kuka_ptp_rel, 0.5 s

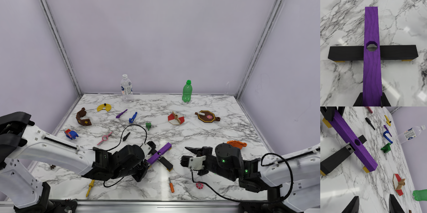R joints 62 74 13 38 13 -49, 190 -119 102, 62 69 -38, 64 -16 75, 33. L joints -72 93 39 6 -18 -20, 171 50 51, 50 -50 -70, -71 -71 0, 22. Camera -174 1 659, 77 -1 -64, 0 -100 1

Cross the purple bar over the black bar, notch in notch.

R: GRIP(33.1)
L: PTP_REL {A1 -0.01, A2 0.44, A3 -0.02, A4 0.50, A5 -0.01, A6 -0.01}
L: GRIP(10.7)
